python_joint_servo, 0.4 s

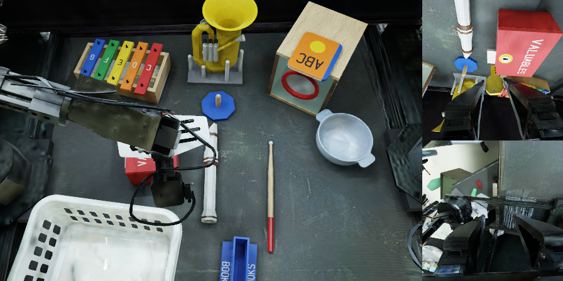R joints 53 -20 15 8 82 53, -260 -322 275, -25 1 -97, 97 2 -25, 41. L joints -10 7 14 26 73 63, 32 89 151, 42 -5 -91, -11 99 -11, 27. Camera -296 21 770, 45 -1 -89, -2 -100 -1
right.servo_j([0.929, -0.354, 0.261, 0.141, 1.431, 0.928])
right.gripper.move(0.041)
left.servo_j([-0.175, 0.115, 0.236, 0.455, 1.278, 1.098])
left.gripper.move(0.027)

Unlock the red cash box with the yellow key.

right.gripper.move(0.042)
left.servo_j([-0.160, 0.087, 0.296, 0.486, 1.322, 1.203])
left.gripper.move(0.000)
